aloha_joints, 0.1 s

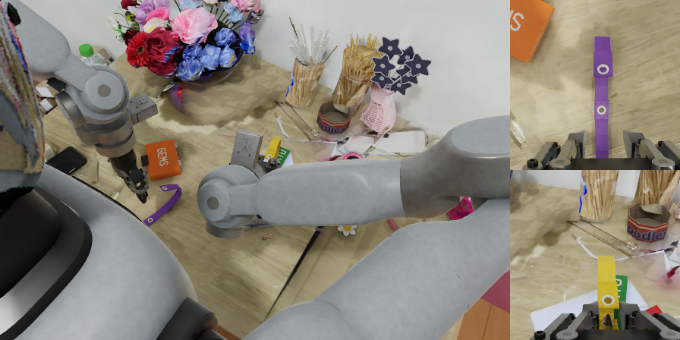R joints 25 72 -91 123 116 21 75, 454 26 166, 75 17 -63, 22 -97 0, 19. L joints 111 41 -44 -135 -150 25 -39, 251 236 117, 0 0 -100, -28 -96 0, 35. Camera -14 -225 848, 50 31 -81, 52 -85 0
[1.938, 0.721, -0.766, -2.351, -2.623, 0.439, -0.672, 0.35, 0.432, 1.249, -1.597, 2.147, 2.028, 0.375, 1.313, 0.19]

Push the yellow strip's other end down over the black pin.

[1.938, 0.721, -0.766, -2.351, -2.623, 0.439, -0.672, 0.34, 0.431, 1.249, -1.600, 2.153, 2.025, 0.378, 1.318, 0.08]
